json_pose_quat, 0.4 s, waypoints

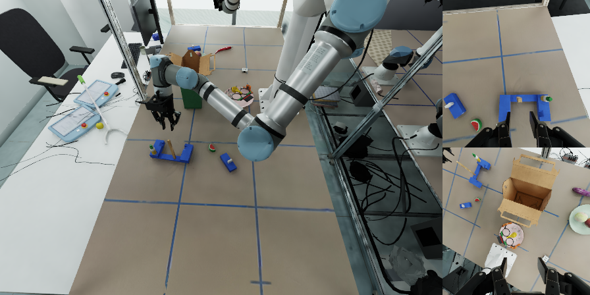R 435 -117 555, -12 13 -98, 38 -91 -17, 61. L 660 509 270, 5 31 -95, 99 -16 0, 39. Camera 388 1115 996, 1 -56 -83, -100 -3 1
{"right": {"position": [0.435, -0.117, 0.555], "rotation": [0.078, -0.976, -0.200, 0.048], "gripper": 0.061}, "left": {"position": [0.660, 0.509, 0.270], "rotation": [0.103, -0.751, -0.641, -0.120], "gripper": 0.039}}

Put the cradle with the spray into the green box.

{"right": {"position": [0.437, -0.116, 0.465], "rotation": [0.033, -0.969, -0.241, 0.038]}, "left": {"gripper": 0.040}}
